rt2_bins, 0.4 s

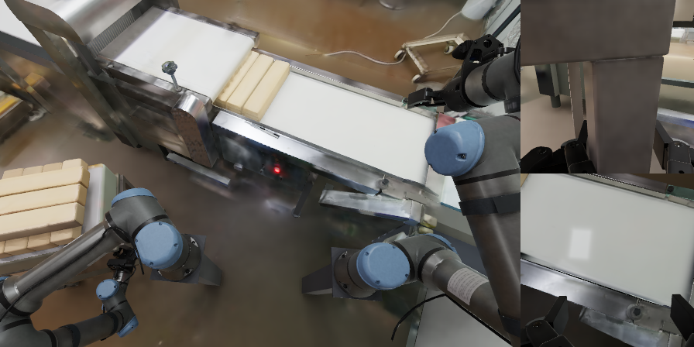R 368 -371 427, 49 0 -87, -1 -100 -1, 88. L 116 659 -365, 98 7 -17, 7 -100 0, 53. Camera -119 29 920, 46 2 -89, 9 -100 2

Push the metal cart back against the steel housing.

0 128 128 128 128 128 128 0 136 123 128 128 127 133 102
